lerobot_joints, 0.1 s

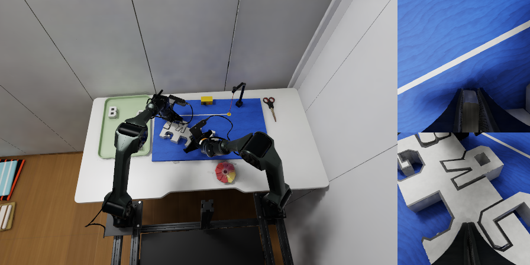R joints 47 119 -53 33 -18 -24, 341 19 52, 59 44 -68, 60 -80 0, 0. L joints -20 135 -102 -1 49 7, 472 124 31, 19 -9 -98, -46 -89 0, 12. Camera -169 14 1057, 47 -3 -88, -6 -100 0
{"right_j1.pos": 47.3, "right_j2.pos": 119.4, "right_j3.pos": -53.1, "right_j4.pos": 32.5, "right_j5.pos": -18.3, "right_j6.pos": -23.6, "right_grip.pos": 0, "left_j1.pos": -19.9, "left_j2.pos": 135.2, "left_j3.pos": -102.3, "left_j4.pos": -1.3, "left_j5.pos": 49.0, "left_j6.pos": 7.4, "left_grip.pos": 12}

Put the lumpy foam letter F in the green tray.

{"right_j1.pos": 47.0, "right_j2.pos": 121.0, "right_j3.pos": -51.7, "right_j4.pos": 31.7, "right_j5.pos": -16.2, "right_j6.pos": -22.6, "right_grip.pos": 0, "left_j1.pos": -19.7, "left_j2.pos": 135.1, "left_j3.pos": -102.2, "left_j4.pos": -1.2, "left_j5.pos": 48.9, "left_j6.pos": 7.4, "left_grip.pos": 0}
